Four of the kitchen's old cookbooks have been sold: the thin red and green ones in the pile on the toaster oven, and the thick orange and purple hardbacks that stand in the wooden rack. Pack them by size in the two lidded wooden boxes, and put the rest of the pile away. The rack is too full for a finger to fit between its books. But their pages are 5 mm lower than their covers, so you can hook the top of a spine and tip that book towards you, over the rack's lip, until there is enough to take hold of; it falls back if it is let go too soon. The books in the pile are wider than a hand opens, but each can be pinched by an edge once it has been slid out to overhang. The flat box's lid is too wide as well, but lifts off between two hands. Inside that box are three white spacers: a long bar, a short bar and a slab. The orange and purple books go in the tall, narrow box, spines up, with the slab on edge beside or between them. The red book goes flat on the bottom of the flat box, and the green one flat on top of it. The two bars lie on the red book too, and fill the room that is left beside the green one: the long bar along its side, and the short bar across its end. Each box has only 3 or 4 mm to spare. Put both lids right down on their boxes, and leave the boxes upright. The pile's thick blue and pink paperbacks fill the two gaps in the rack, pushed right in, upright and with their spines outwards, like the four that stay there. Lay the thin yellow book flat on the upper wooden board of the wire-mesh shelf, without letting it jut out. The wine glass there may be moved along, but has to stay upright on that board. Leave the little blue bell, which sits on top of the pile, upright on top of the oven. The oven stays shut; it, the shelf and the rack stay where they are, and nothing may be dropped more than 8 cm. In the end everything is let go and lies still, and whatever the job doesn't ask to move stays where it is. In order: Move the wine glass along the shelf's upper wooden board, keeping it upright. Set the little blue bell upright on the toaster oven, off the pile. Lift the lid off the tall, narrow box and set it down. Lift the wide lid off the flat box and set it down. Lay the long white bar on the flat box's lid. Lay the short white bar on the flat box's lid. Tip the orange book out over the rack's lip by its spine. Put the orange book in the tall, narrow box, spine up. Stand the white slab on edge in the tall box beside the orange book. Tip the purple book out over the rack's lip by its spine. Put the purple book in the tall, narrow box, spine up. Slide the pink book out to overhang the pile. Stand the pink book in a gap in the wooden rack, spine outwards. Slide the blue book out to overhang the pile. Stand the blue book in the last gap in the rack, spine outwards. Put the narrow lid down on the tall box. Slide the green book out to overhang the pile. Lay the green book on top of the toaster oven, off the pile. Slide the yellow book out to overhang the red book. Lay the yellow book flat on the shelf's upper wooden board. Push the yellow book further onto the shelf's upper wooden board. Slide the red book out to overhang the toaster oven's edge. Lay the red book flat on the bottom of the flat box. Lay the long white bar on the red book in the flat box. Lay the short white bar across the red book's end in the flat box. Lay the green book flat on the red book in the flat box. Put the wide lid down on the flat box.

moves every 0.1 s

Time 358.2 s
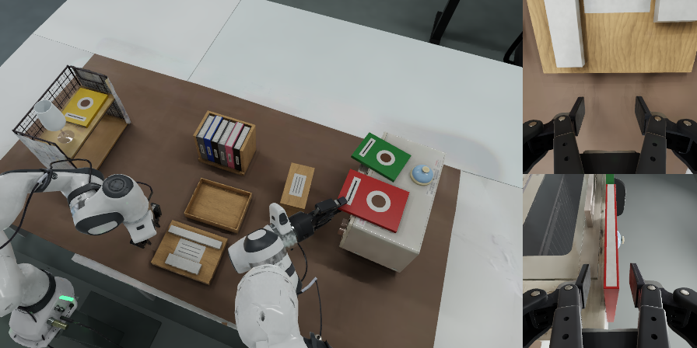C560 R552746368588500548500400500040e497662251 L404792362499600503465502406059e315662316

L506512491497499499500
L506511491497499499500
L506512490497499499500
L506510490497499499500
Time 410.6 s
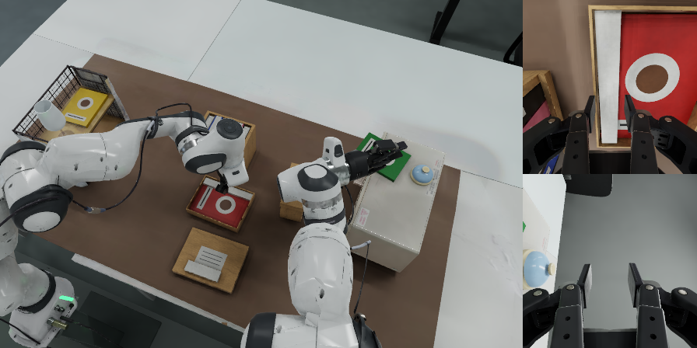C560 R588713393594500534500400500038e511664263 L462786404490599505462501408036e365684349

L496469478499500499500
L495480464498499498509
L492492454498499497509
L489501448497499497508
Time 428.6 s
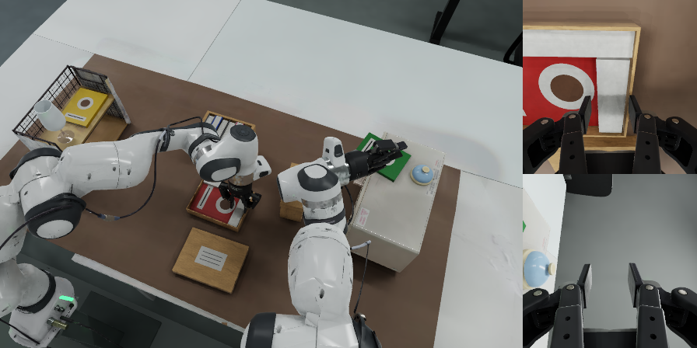C560 R588713393594500534500400500038e511664263 L473789384493598483593501463045e372690348

L500499498
L500499498
L500499498
L499499498
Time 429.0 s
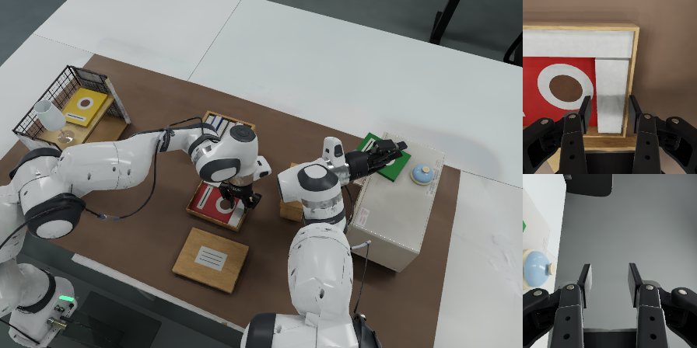C560 R588713393594500534500400500038e511664263 L473789384493598483593500463045e372690348

L499499498
L499499498
hold
hold
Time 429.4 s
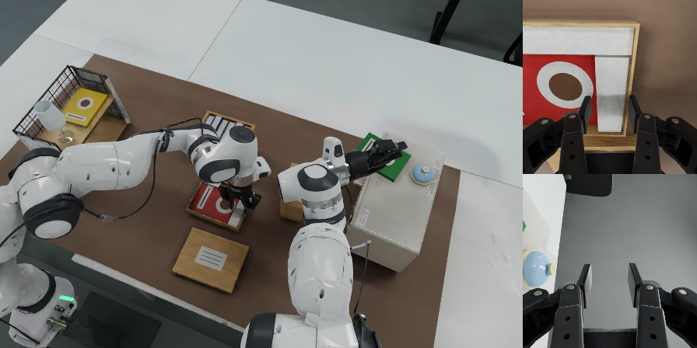C560 R588713393594500534500400500038e511664263 L473789383493598483593500463045e372689348

hold
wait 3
R483514499499499502500 L500486501
R466529499497499503500 L499472501
R451543498496499504500 L488462503499496500500
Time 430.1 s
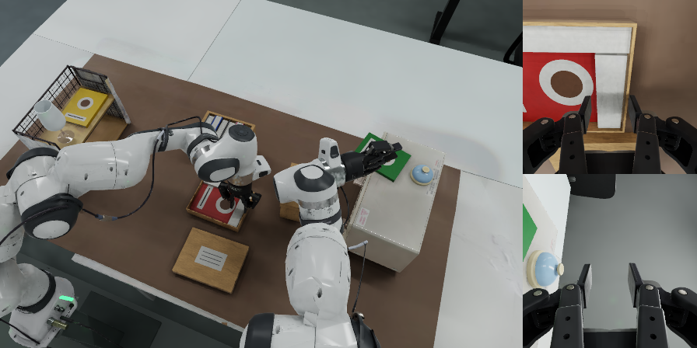C560 R583717393594502535502400501038e511664264 L473786383494599484593500464045e370687347

R443550497495499504500 L477456504498492499500
R442552496495500504500 L458456507498485498500
R445552496496500504500 L441460507497479497500
R447552496497500505500 L428463505495475496500
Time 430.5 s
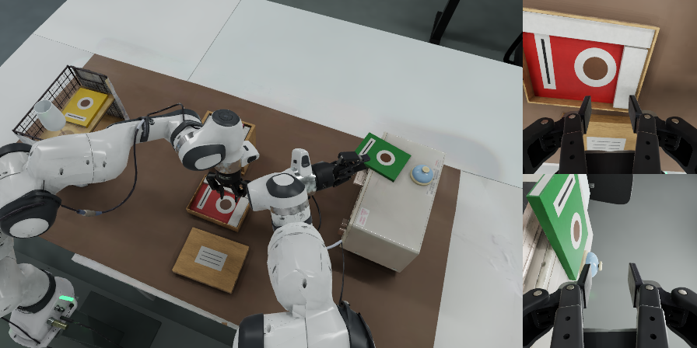C560 R565731393593509537507401508038e508664266 L464773387497599484597499477045e361679344

R448552497497500505500 L424465504495473494500
R460545505500502502500 L423466503496472494500
R472538513502504499500 L425466502497472494500
R493526524506506496496 L427466501497472494500
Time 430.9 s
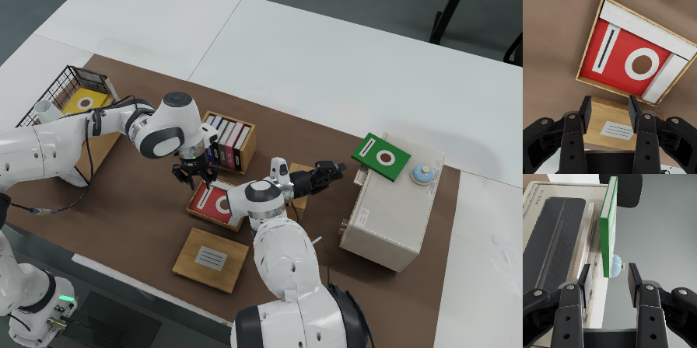C560 R552742393593511536507401510038e508667273 L442763391505598483600495505045e342667337

R508517534508507494500 L430466500498472494500
R515509537508506494500 L431466501498471495500
R516506536508505494500 L433465502499470496500
R512504528507503495500 L434464502500470498500
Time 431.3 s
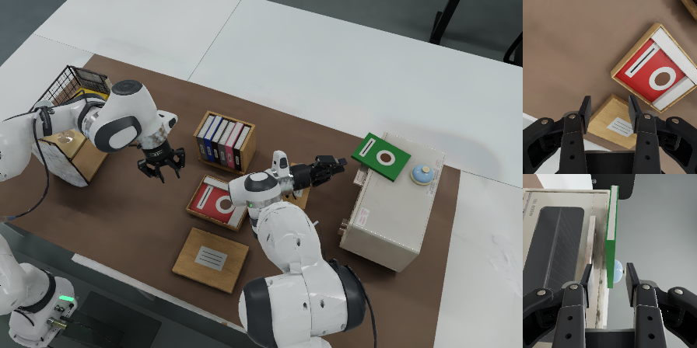C560 R556745401595504531503400505034e510672285 L420753394512598486594493534045e324662326

R508502520506502496500 L434464503500469499500
R503500513505501497500 L433463503501469502500
R501499509504500498500 L430463505501469505500
R499498507504499498500 L430462506502469507500
